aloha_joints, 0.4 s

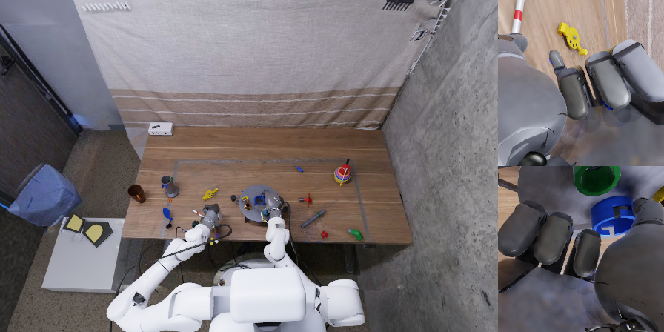R joints -60 -7 -42 -122 -83 -54 34, 506 -1 105, 29 41 -87, -82 58 0, 50, tips -54 -135 234, -54 -196 235, -22 -142 136, 2 -144 130, 17 -149 127. L joints 73 63 8 -133 98 -21 -29, 457 275 72, 51 66 -55, 80 -60 1, 29, tips -73 150 214, -70 186 215, -40 150 120, -16 154 117, 1 158 112. Camera -108 40 1402, 54 1 -84, -1 -100 -2
[1.283, 1.093, 0.145, -2.330, 1.715, -0.371, -0.505, 0.31, -0.073, 0.150, 0.214, -0.070, 0.186, 0.215, -0.040, 0.150, 0.120, -0.016, 0.154, 0.117, 0.001, 0.158, 0.112, -1.046, -0.116, -0.729, -2.126, -1.450, -0.941, 0.599, 0.53, -0.054, -0.135, 0.234, -0.054, -0.196, 0.235, -0.022, -0.142, 0.136, 0.002, -0.144, 0.130, 0.017, -0.149, 0.127]

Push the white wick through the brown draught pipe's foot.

[1.236, 1.097, 0.071, -2.182, 1.475, -0.452, -0.377, 0.27, -0.073, 0.151, 0.214, -0.070, 0.186, 0.215, -0.040, 0.150, 0.120, -0.016, 0.154, 0.117, 0.001, 0.158, 0.112, -1.046, -0.116, -0.729, -2.126, -1.450, -0.941, 0.599, 0.04, -0.054, -0.135, 0.234, -0.054, -0.196, 0.235, -0.022, -0.142, 0.136, 0.002, -0.144, 0.130, 0.017, -0.149, 0.127]
